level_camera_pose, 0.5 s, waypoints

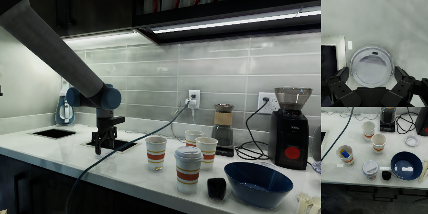R -248 279 732, 0 100 0, -37 1 -93, 85. Camera 308, 0 10 100, 100 -3 0
R438570433500600500463501407085

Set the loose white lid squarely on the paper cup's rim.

R438572433500600500463500407064
